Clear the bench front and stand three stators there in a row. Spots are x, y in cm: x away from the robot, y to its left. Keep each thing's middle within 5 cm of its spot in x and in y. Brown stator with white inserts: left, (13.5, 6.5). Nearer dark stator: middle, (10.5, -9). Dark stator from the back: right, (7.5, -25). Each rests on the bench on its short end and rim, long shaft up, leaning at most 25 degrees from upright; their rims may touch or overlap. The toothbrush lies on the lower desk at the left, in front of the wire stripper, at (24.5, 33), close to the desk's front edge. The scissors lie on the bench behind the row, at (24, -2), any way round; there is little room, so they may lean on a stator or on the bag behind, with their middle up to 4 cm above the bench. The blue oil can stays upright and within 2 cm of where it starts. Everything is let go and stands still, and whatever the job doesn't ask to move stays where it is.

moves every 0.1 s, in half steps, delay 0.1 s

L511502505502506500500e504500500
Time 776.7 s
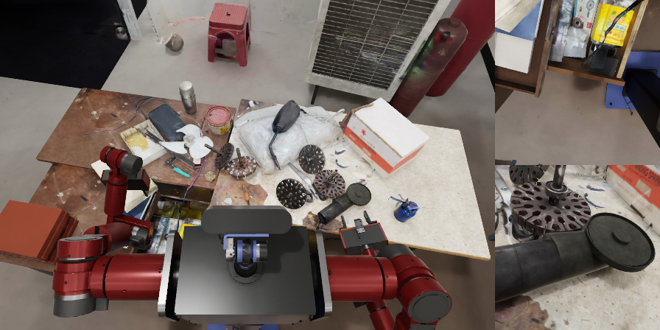C559 R607780362501538592595471511078e606745229 L391776383500600501600500503077e389755338

L542508519506524499500e518504500
L585516531510546497500e534506500
L629520538514564498500e550506499
L663516540521578496500e563506499
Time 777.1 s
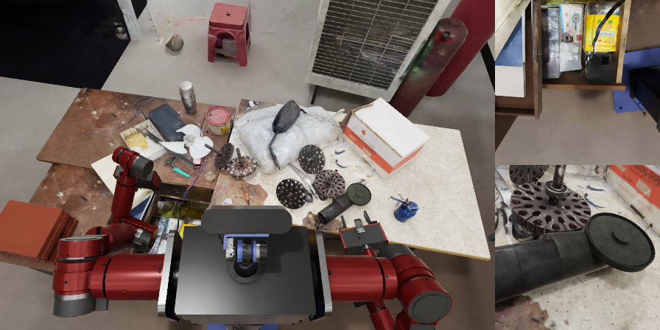C559 R607780362501538592595471511078e606745229 L404779389502600507597499476077e394756338

L694508531525588495500e571504496
L716496515531594493500e577502494
L723480500535594492500e577498490
L719466482537588492500e578494488
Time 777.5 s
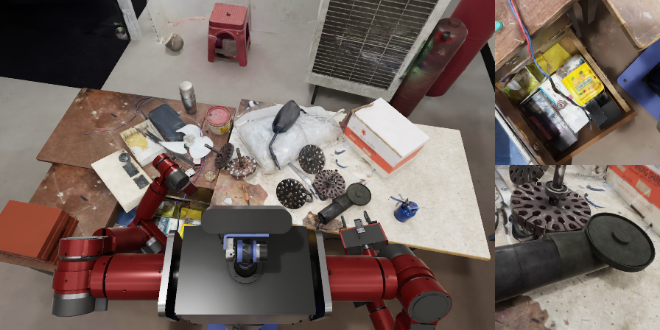C559 R607780362501538592595471511078e606745229 L448779395517596523559509420077e409757337

L701454467539580492500e570492487
L669450460535566492500e558490488
L625458463527548493500e543490491
L571474476515528496500e527494495
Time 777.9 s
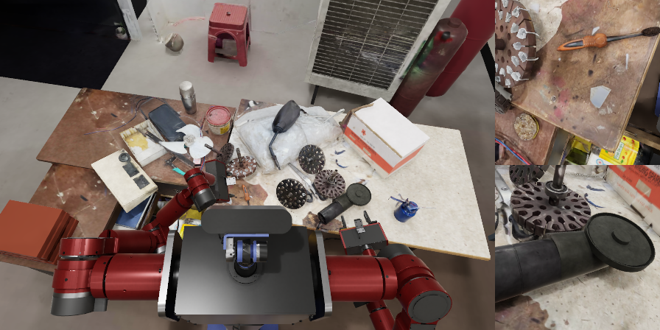C559 R607780362501538592595471511078e606745229 L488769389539586534510533406077e422755335

L525490491504508498500e510496499
L504498498
hold
hold
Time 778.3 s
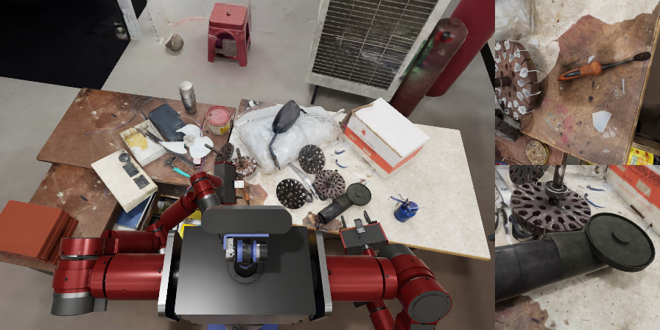C559 R607780362501538592595471511078e606745229 L494767387542584534503536407077e425754334

hold
L500502502500500500460
L502502502500500500460
L502504500500500500460
L502504502500500500460
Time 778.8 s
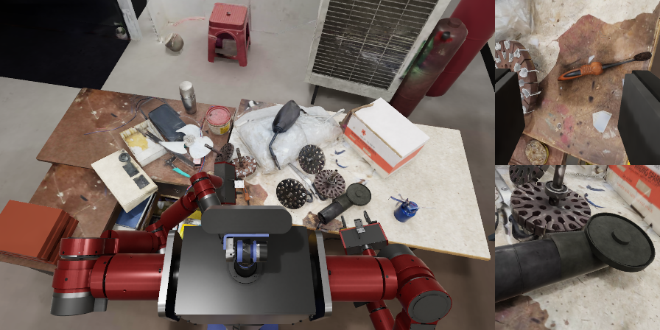C559 R607780362501538592595471511078e606745229 L494768387542584534503537407034e425755334

L500504502500500500472e511502489
L500502500500500500493e511502489
hold
hold
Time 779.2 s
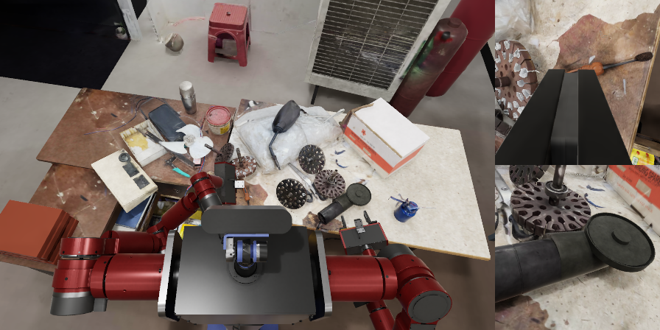C559 R607780362501538592595471511078e606745229 L494768387542584534503537407000e426755333

hold
L502502500502504502500e502498502
L510508503504510504500e502496504
L521516506505518507500e501494508
L529526509509528511500e503490510
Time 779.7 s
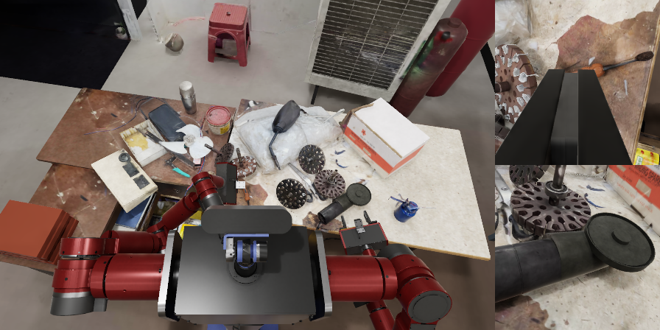C559 R607780362501538592595471511078e606745229 L496770387542584533497538408000e426754334

L533534512511534513500e503488512
L535542512510538515500e502486516
L535548512512542515500e502484516
L533554514512544515500e502484516
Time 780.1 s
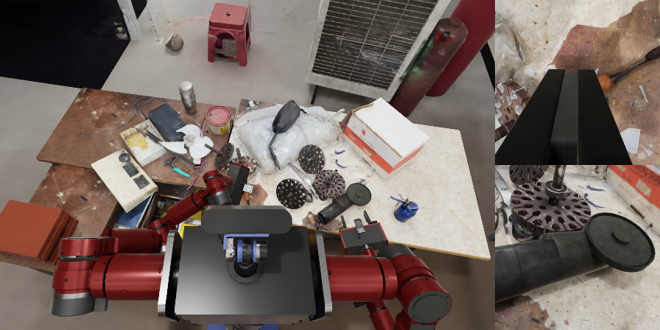C559 R607780362501538592595471511078e606745229 L504778390543586528468544416000e427752337

L529560515512544515500e504482519
L524562519512544515500e504480519
L516564518512542515500e504480519
L510562519513540511500e502480518
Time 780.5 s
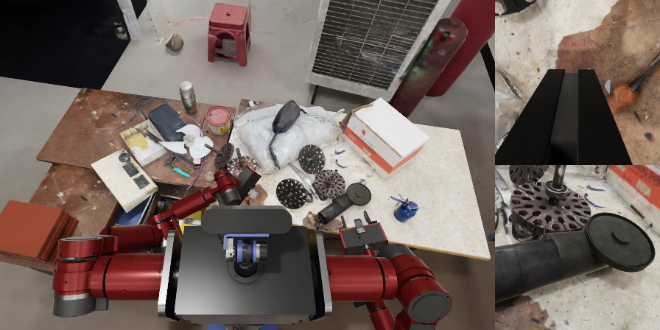C559 R607780362501538592595471511078e606745229 L510791393542588522437546437000e428748340

L502558520511538511500e502482516
L494554521509534511500e504480515
L494548519509528507500e502484514
L490542517507522507500e501486512
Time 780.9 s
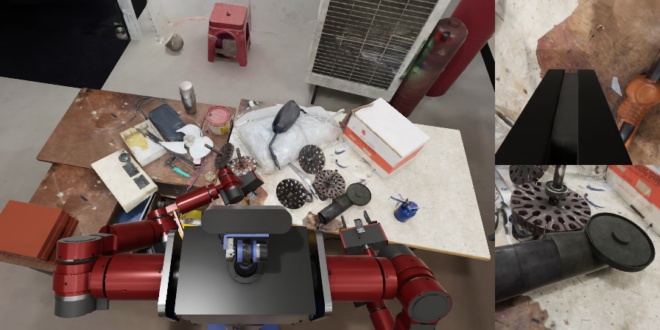C559 R607780362501538592595471511078e606745229 L510804398541589518419545461000e428744344

L488534515507518507500e503488510
L493522513506514505500e501492506
L493514507502508502500e502494504
Le498500502
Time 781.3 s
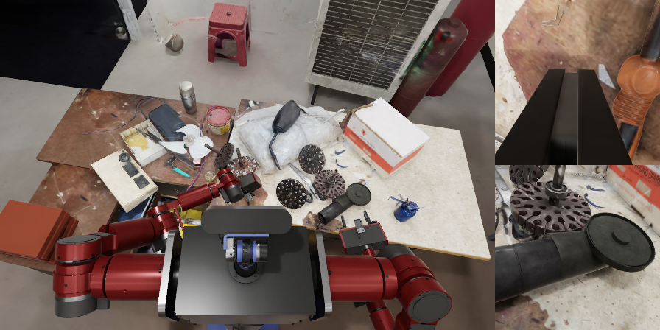C559 R607780362501538592595471511078e606745229 L509810400540590517414543473000e428741346

hold
hold
hold
hold
L496500500509504509516
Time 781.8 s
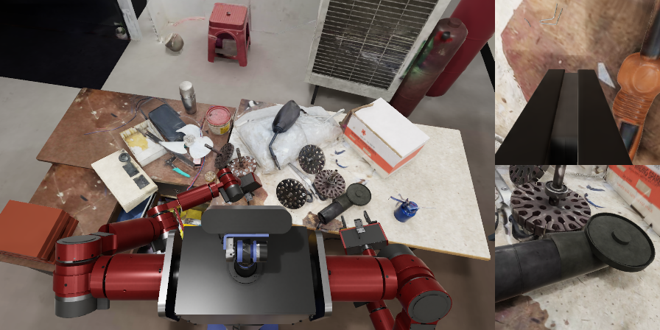C559 R607780362501538592595471511078e606745229 L508811401540590517414543474000e429741346

L490500499516506518516
L490500497516506520521
L490500497518506520515e527514471
L490498497518506520507e532518465
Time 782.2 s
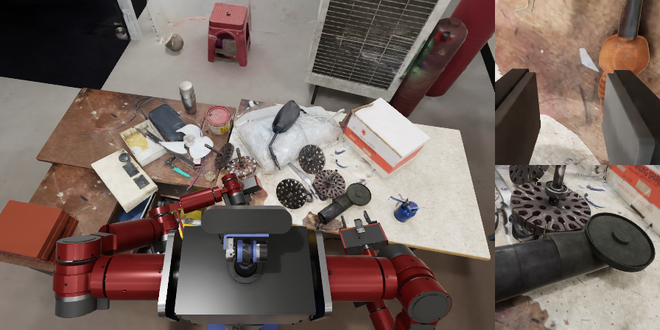C559 R607780362501538592595471511078e606745229 L506810401528592527407533482029e430742344

L497502490514506520500
L494500495516506520500
L492498497516504520500
L490500497516506520500e526512469
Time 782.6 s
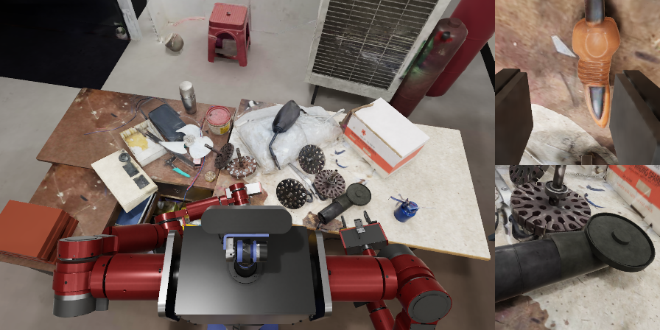C559 R607780362501538592595471511078e606745229 L503810401514591538402520490034e435744339

L492498497518506520500e526516463
L501514494507502509500
L504520504
Re500500500 L499510506e504494502
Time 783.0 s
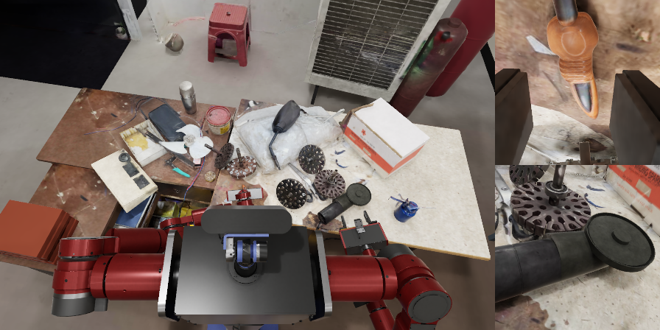C559 R607780362501538592595471511078e606745229 L502812401506589546401510495034e439745335

L501510506
Re500500500 L502510504e503490506
L501510506
L501512508
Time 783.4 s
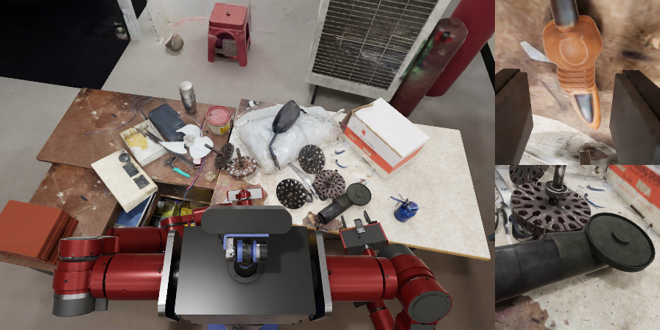C559 R607780362501538592595471511078e606745229 L502814402506589546401510494034e440743336

L502508504
Re500500500 Le502494504
L500502502
L498502502
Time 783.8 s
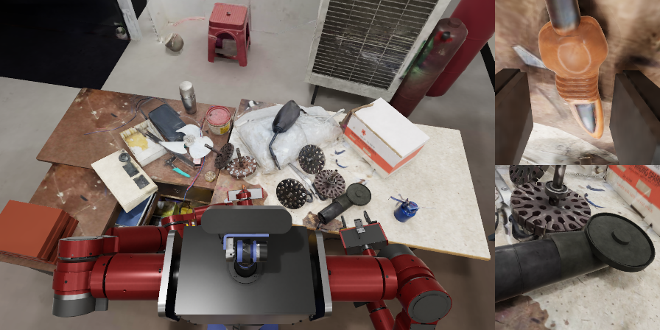C559 R607780362501538592595471511078e606745229 L502816403506589546401510494034e441742337

L500502500500500500495
L500502500500500500495
L500500500500500500490
L500500500500500500490
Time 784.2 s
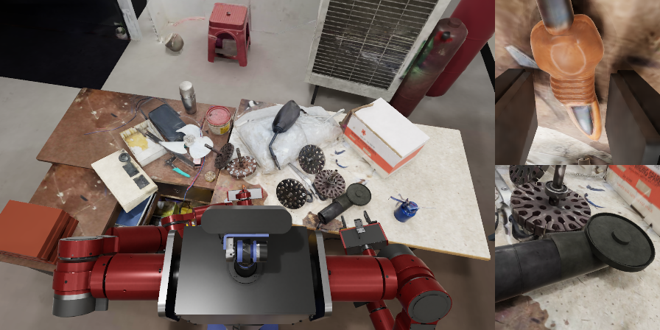C559 R607780362501538592595471511078e606745229 L502816403506589546401510495027e440742337

L500500500500500500490
L500500500500500500490
L500500500500500500490
L500500500500500500495
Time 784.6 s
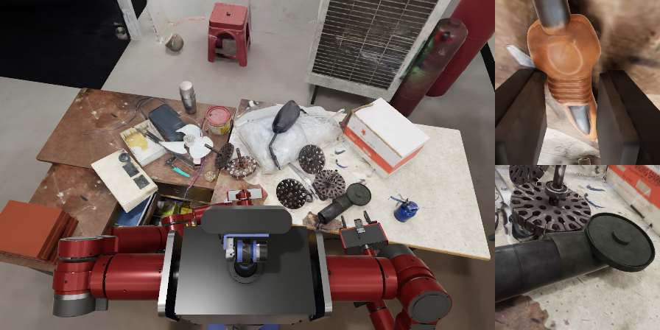C559 R607780362501538592595471511078e606745229 L502816403506589546401510495022e440742337

L500500500500500500495
L496490496500500500495
L493482493500500500505
L491482493
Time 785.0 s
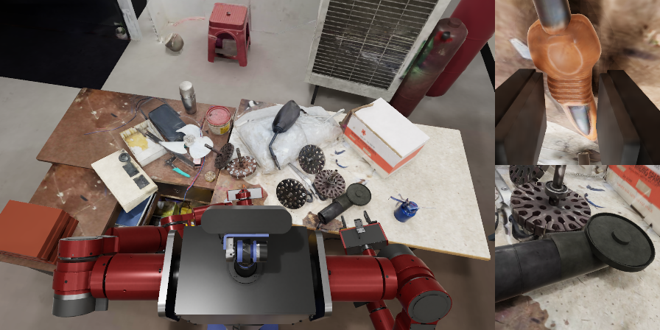C559 R607780362501538592595471511078e606745229 L502814403506589546401510494022e440743337

L489482493e497524475
L489482493e499524476
L493484487
L491480493
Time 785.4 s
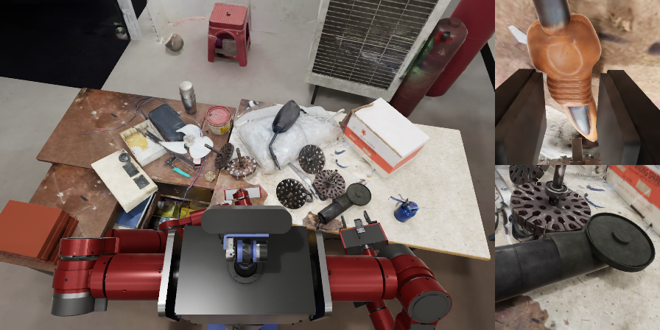C559 R607780362501538592595471511078e606745229 L499810401506589546401510494022e438747334

L491482493
L494492495e506510483
L500500500e510504485
L504502496
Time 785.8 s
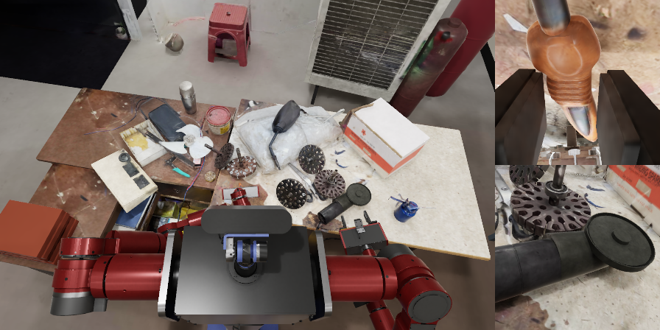C559 R607780362501538592595471511078e606745229 L498807401506588546401510495022e437750332

hold
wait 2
L452508513492480499500e483502512
L347518538478440498500e444506536
L283508555472416495500e414504553
